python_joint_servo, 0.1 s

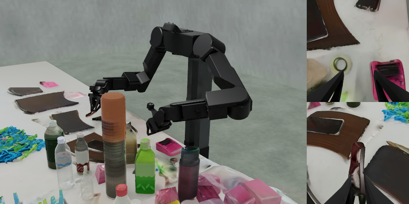R joints -9 30 5 -92 -39 34 52, 558 -236 109, 56 51 -65, 65 -76 -3, 21. L joints 30 -58 -52 101 49 -46 -38, 435 198 119, 7 -61 -79, -99 -12 0, 50. Torso joints 60. Base. Camera 1196 1435 800, -49 -80 -34, -85 53 0
right.servo_j([-0.163, 0.531, 0.090, -1.602, -0.681, 0.602, 0.907])
right.gripper.move(0.021)
left.servo_j([0.523, -1.009, -0.907, 1.767, 0.852, -0.808, -0.665])
left.gripper.move(0.050)
torso.move(0.060)
base.move(0.000, 0.000, 0.000)

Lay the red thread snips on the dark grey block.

right.servo_j([-0.183, 0.531, 0.070, -1.548, -0.641, 0.565, 0.880])
right.gripper.move(0.011)
left.servo_j([0.433, -1.058, -0.839, 1.767, 0.790, -0.820, -0.577])
left.gripper.move(0.052)
